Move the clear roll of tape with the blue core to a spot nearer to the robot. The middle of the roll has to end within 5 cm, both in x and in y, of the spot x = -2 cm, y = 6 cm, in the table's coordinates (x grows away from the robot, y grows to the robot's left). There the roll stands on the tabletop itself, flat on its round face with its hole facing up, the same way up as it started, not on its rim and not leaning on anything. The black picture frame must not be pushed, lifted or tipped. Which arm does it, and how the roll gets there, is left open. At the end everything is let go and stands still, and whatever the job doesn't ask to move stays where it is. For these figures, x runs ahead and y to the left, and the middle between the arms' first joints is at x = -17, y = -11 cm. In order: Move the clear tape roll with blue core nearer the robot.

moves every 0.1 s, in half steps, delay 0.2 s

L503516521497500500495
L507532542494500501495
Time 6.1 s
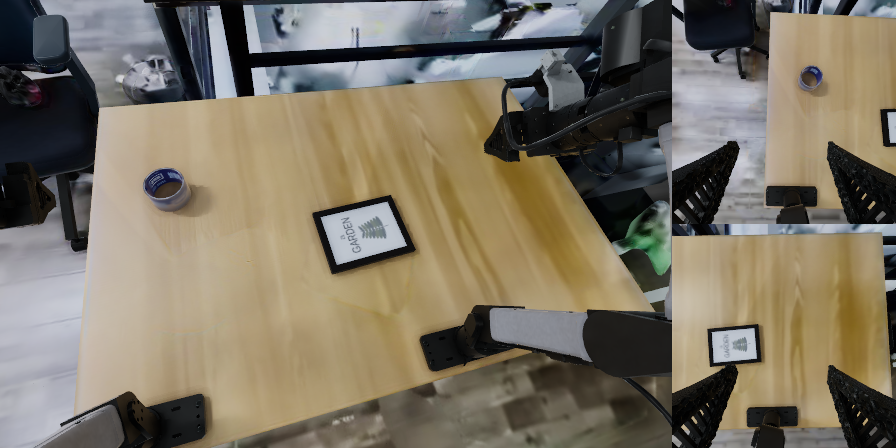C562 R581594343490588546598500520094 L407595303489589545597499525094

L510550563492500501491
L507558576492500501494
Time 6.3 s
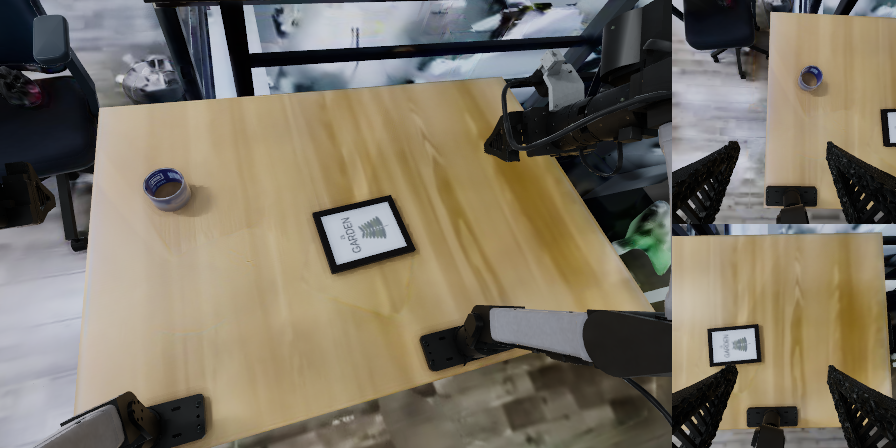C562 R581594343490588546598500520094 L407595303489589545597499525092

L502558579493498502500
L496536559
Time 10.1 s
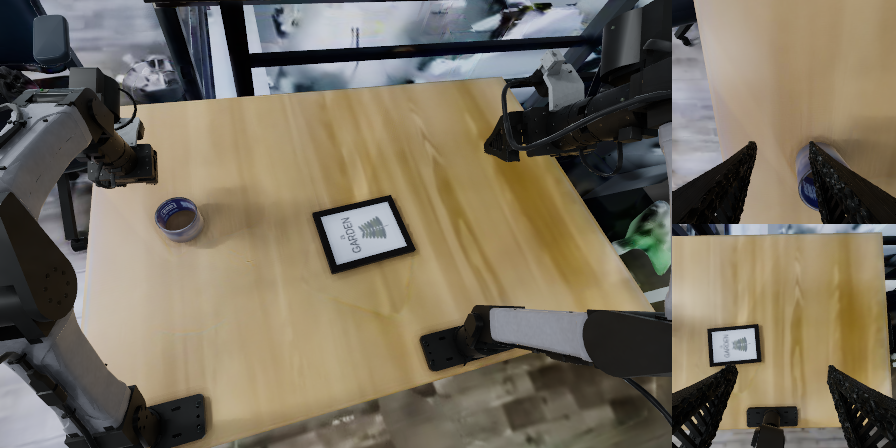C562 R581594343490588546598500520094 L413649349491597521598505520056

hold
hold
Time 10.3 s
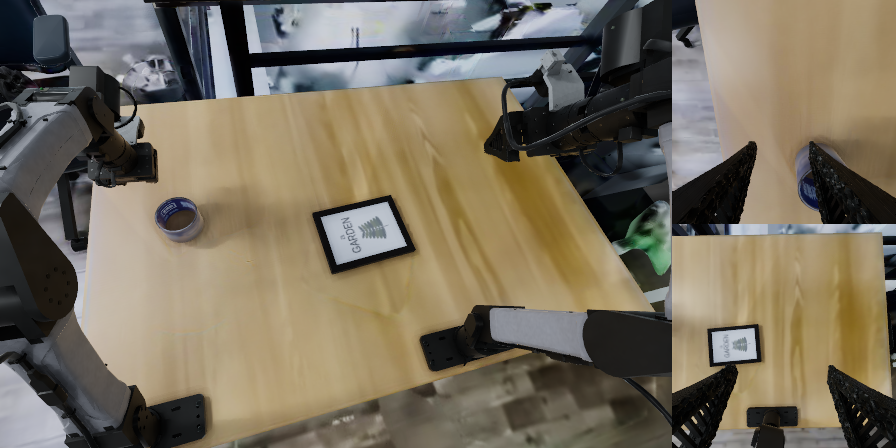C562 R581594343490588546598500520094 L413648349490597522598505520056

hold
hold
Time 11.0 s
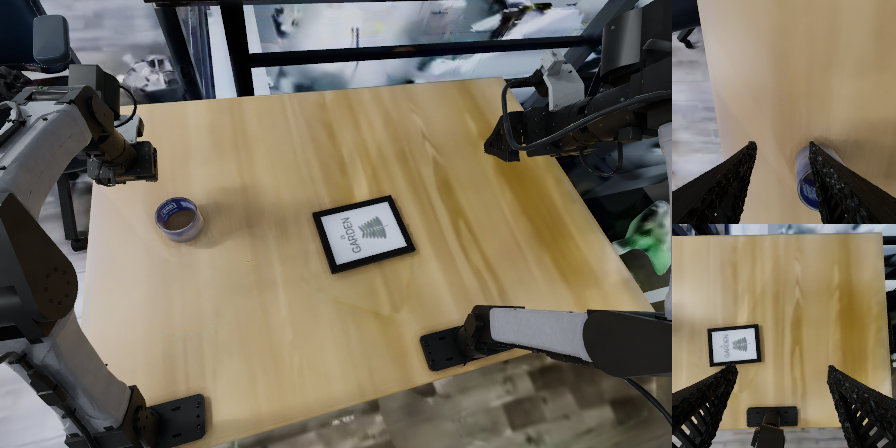C562 R581594343490588546598500520094 L413649349490597522598505520056

L531468437507506501500
L523460457512506502500
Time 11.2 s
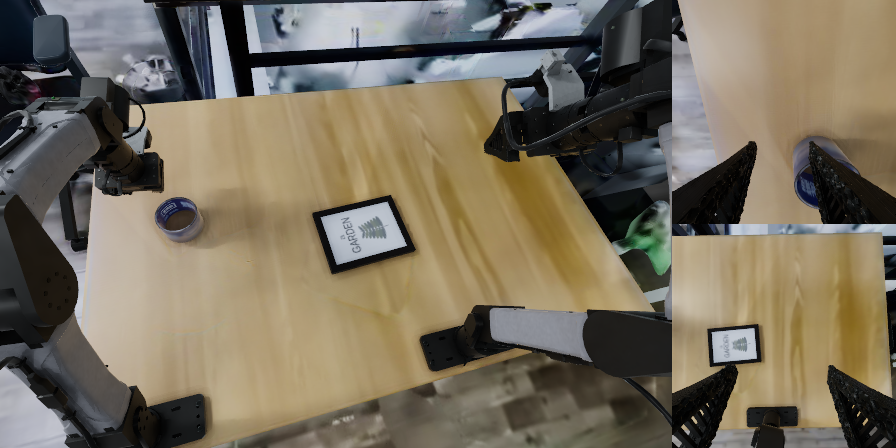C562 R581594343490588546598500520094 L416652344491598517598506518056

L518470463509504502500
L514482467507502501500
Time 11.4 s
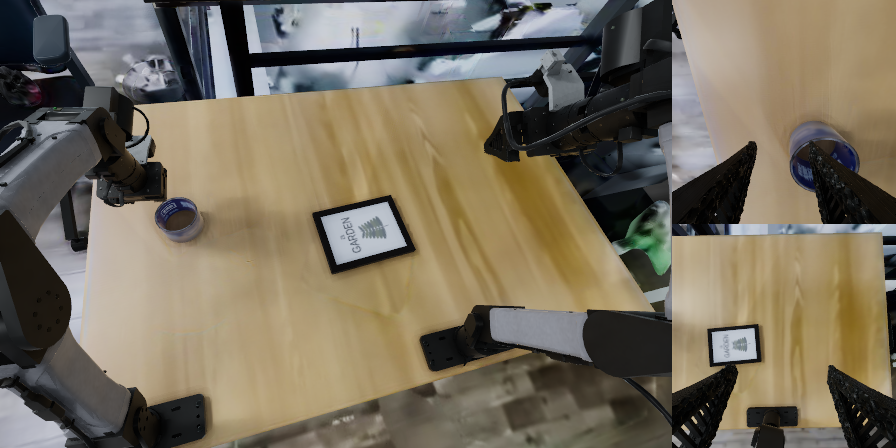C562 R581594343490588546598500520094 L419650339491598518599506516056

L513488469
L511488470504502501500
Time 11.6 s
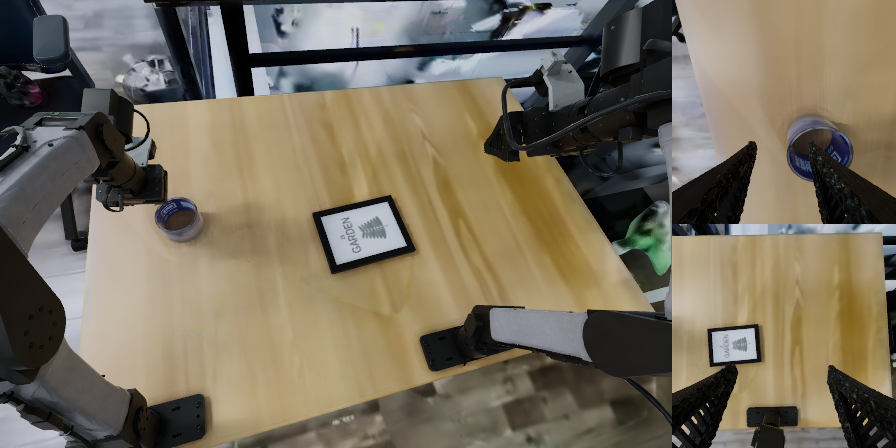C562 R581594343490588546598500520094 L420649338491598520599506515056

L510484475506502502500
L510482475507502501500
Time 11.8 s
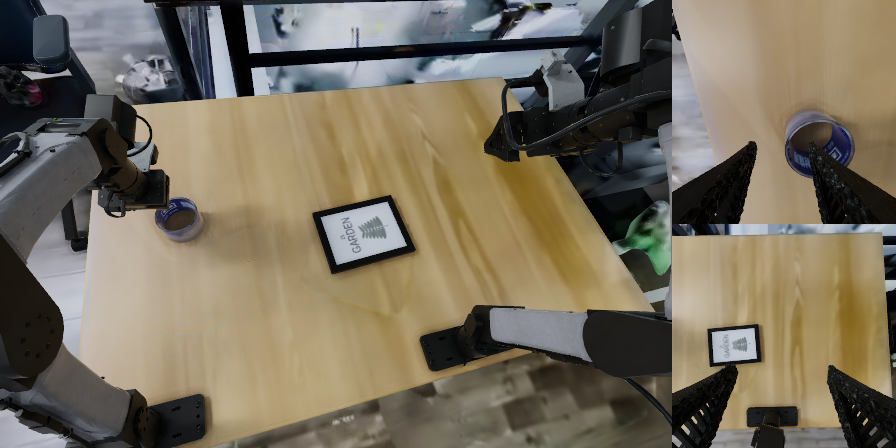C562 R581594343490588546598500520094 L421650335492598519599506515056

L509482474507502501500
L508482475507502501500
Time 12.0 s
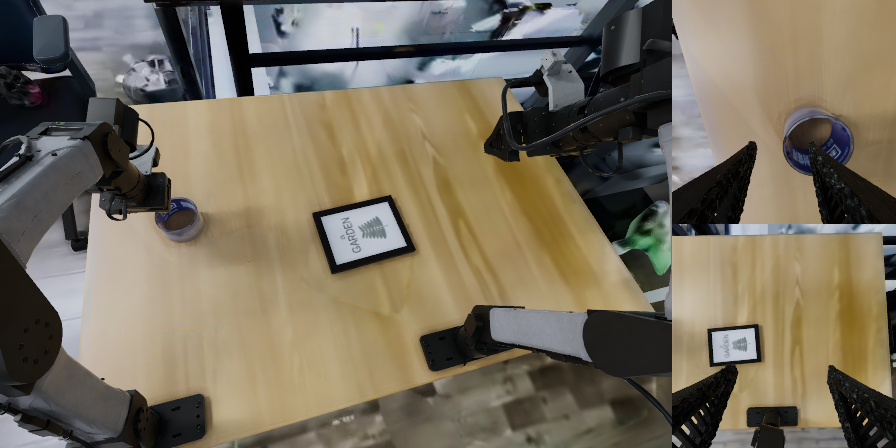C562 R581594343490588546598500520094 L422650334491598519599506514056

L507482482507500501500
L506484487
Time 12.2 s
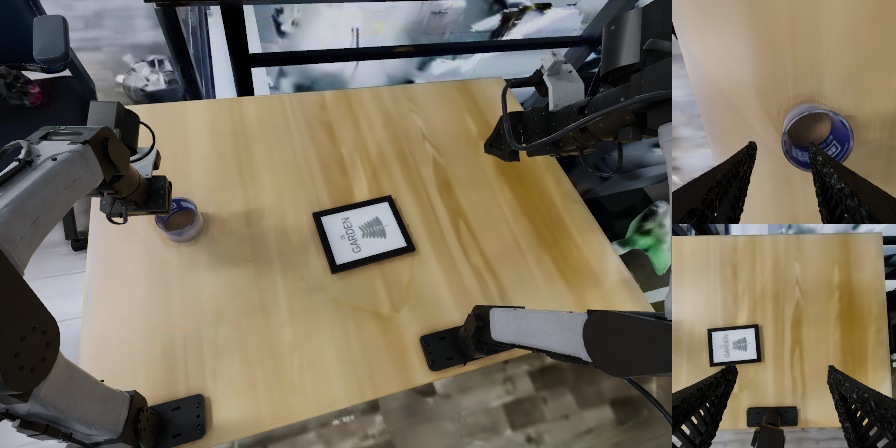C562 R581594343490588546598500520094 L422650333491598519599506514056

L503484490
L500484487
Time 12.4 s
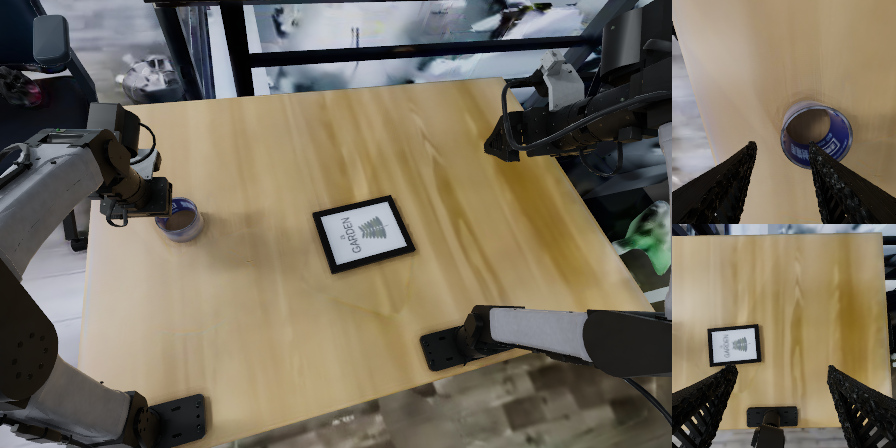C562 R581594343490588546598500520094 L422650332491598520599506513056

L501484486
L501484486
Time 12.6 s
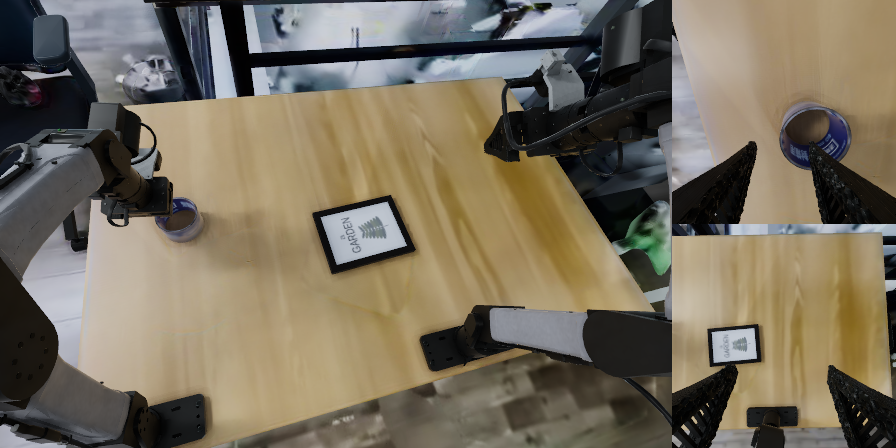C562 R581594343490588546598500520094 L423650332491598520599506514056

L500484490
L501490496
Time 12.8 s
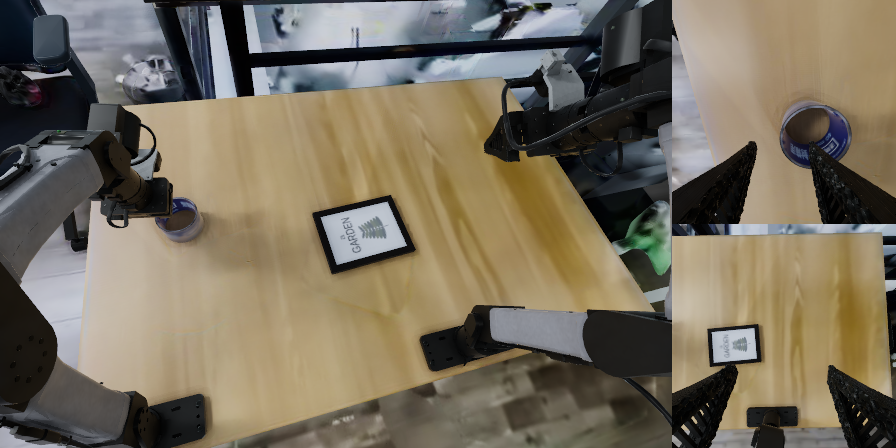C562 R581594343490588546598500520094 L423650332491598520599506514056

hold
L500504497
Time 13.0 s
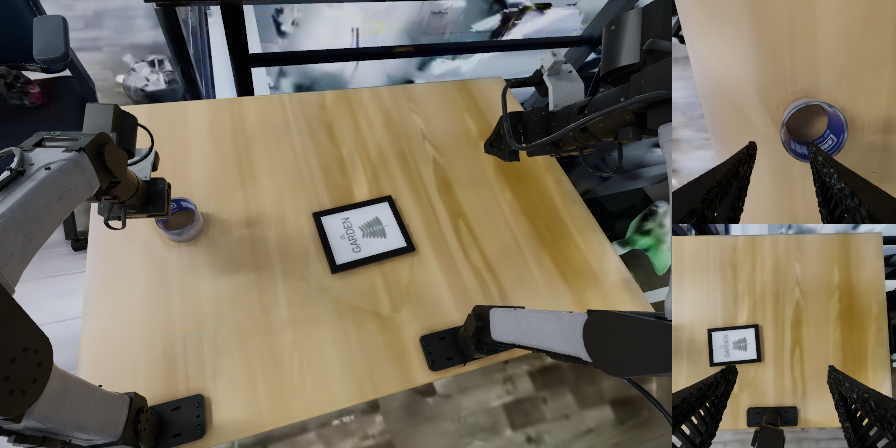C562 R581594343490588546598500520094 L423648331491597522599506514056

hold
hold
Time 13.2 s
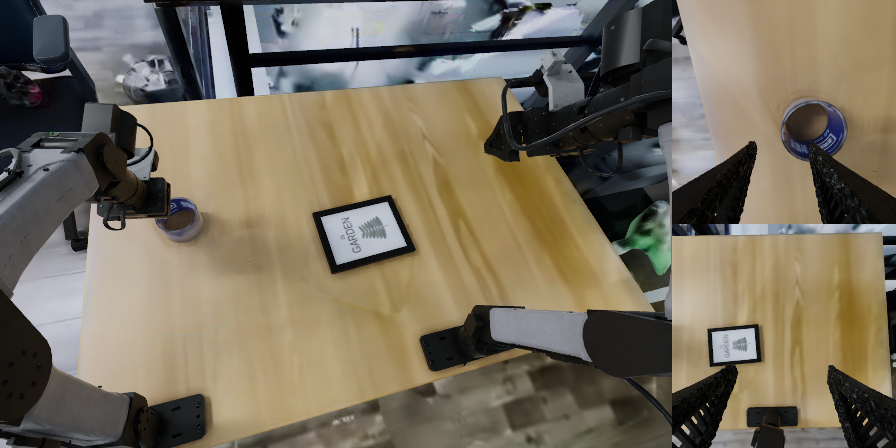C562 R581594343490588546598500520094 L423648331491597523599506514056

hold
L498524506
L495546512500502500500
L494564516
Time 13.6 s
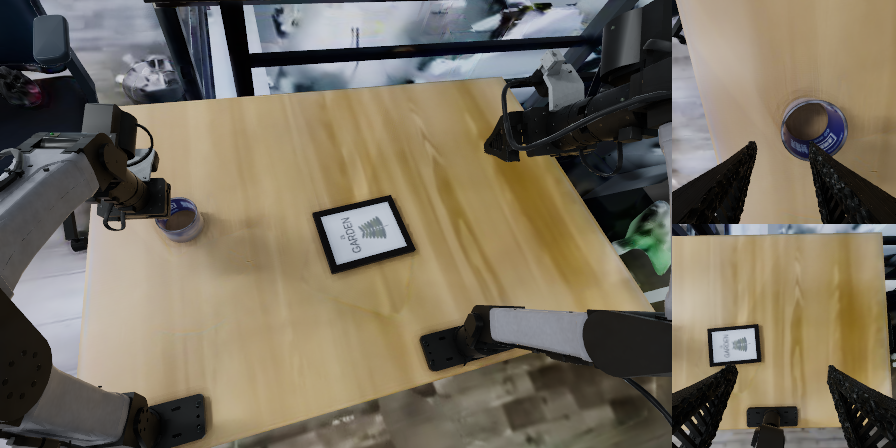C562 R581594343490588546598500520094 L423648331491597522599506514056

L492574519
L492570519496502499489
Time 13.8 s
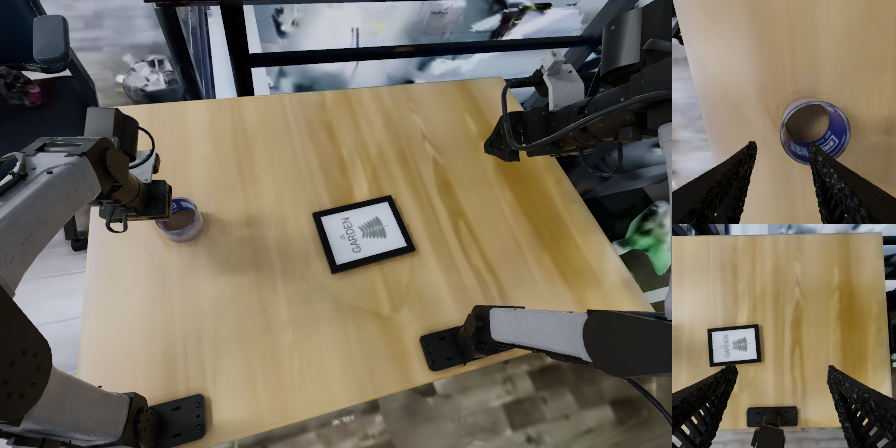C562 R581594343490588546598500520094 L423649331491597523599506514056

L492560516496502499489
L494540513497502500481
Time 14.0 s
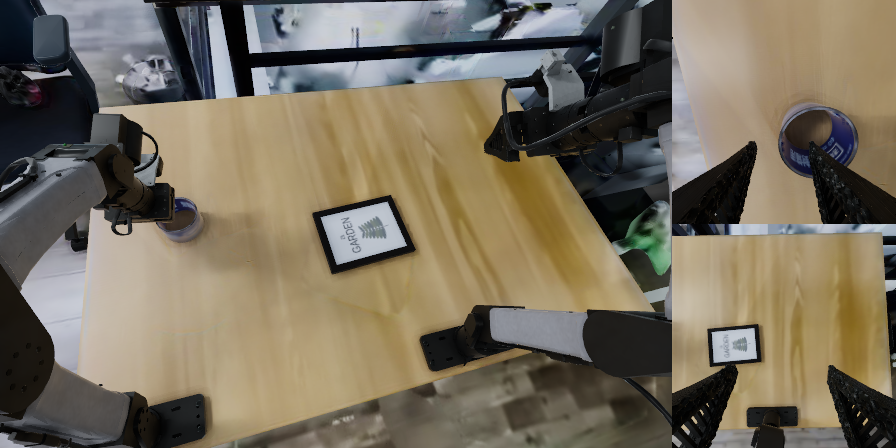C562 R581594343490588546598500520094 L423654332491597524599506514054

L495530506497502500486
L494528501494502501493
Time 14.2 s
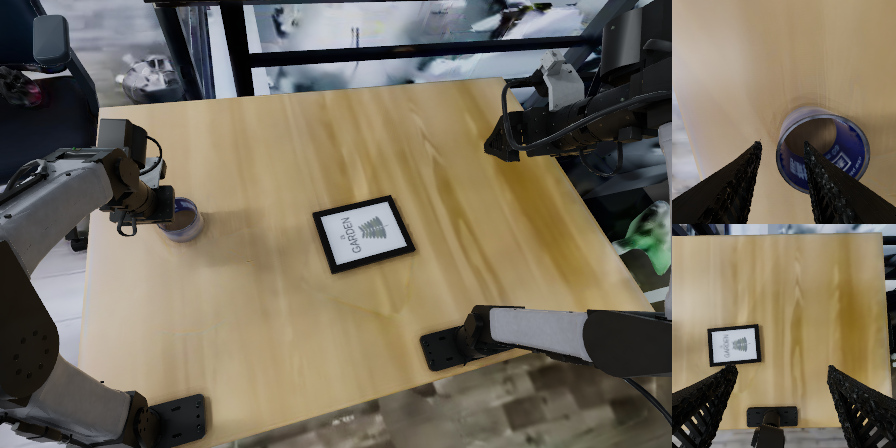C562 R581594343490588546598500520094 L423657333491597524599506514043

L494528498493502499500
L495528496493502499500
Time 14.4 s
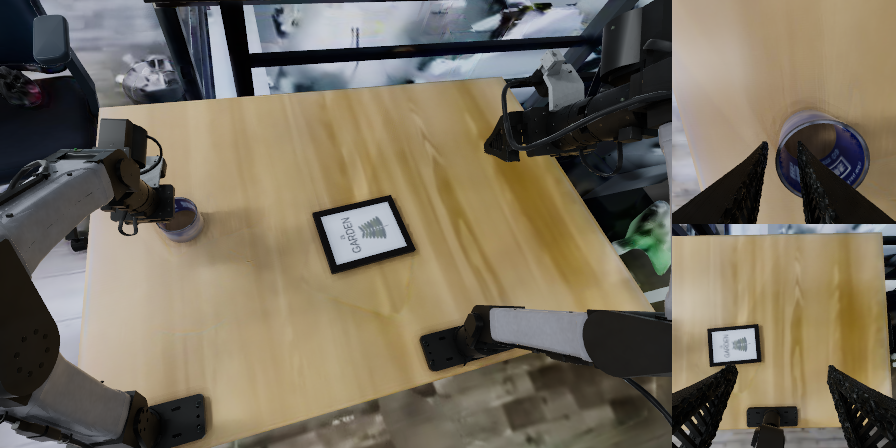C562 R581594343490588546598500520094 L423657334491596525599506514033

L495528496493502499500
L495524496493502499485
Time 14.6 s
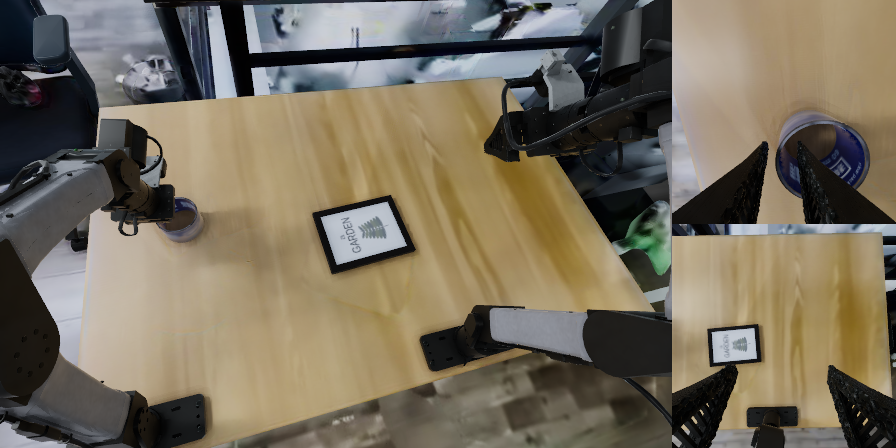C562 R581594343490588546598500520094 L423657334491596525599506514033

L495514496496502499485
L496506499497502500493
